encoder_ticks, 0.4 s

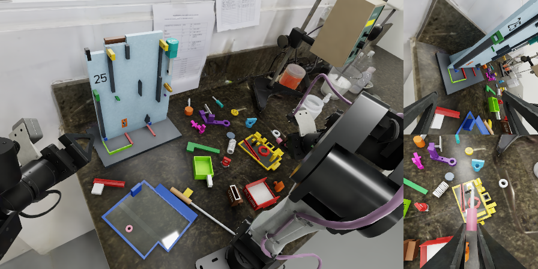R joints -67 84 52 -37 -31 -57, 202 -483 133, 60 -9 -79, -9 -100 4, 14. L joints -21 78 21 35 17 -43, 327 53 151, 73 -59 -34, -21 -67 72, 90. Camera -34 6 597, 54 -41 -74, -41 -89 20
1283,2999,2643,1627,1690,1401,14,1811,2931,2290,2449,2245,1558,90

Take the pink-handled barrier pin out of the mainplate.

1135,3053,2635,1635,1599,1287,0,1811,2931,2290,2449,2245,1558,90
